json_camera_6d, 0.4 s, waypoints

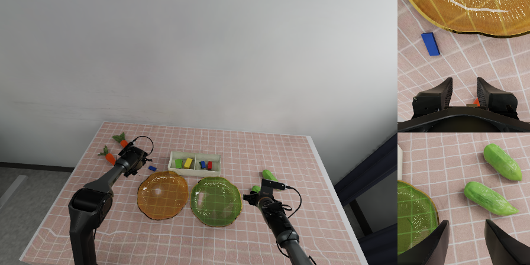R 255 273 802, 11 11 99, 98 17 -13, 39. L -317 184 962, -22 44 87, -54 69 -49, 36. Camera 903, 3 -68 -73
{"right": {"position": [0.255, 0.273, 0.802], "rotation": [0.180, -0.980, 0.088, 0.978, 0.168, -0.126], "gripper": 0.039}, "left": {"position": [-0.317, 0.184, 0.962], "rotation": [0.814, 0.575, -0.085, -0.537, 0.688, -0.487], "gripper": 0.036}}

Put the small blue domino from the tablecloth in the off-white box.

{"right": {"position": [0.289, 0.298, 0.779], "rotation": [0.200, -0.979, 0.038, 0.970, 0.192, -0.151], "gripper": 0.040}, "left": {"position": [-0.283, 0.175, 0.991], "rotation": [0.869, 0.490, -0.071, -0.448, 0.718, -0.533], "gripper": 0.036}}
